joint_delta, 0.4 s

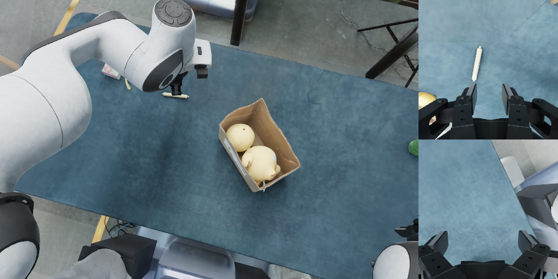R joints -18 -41 -9 -154 -9 112 52, 278 -414 305, -4 -3 -100, -87 49 2, 85. L joints 18 18 -29 -115 20 129 3, 590 167 185, 2 11 -99, -94 -33 -5, 32. Camera 261 -17 943, 24 6 -97, 24 -97 0

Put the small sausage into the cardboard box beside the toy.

L531638519553509579666499
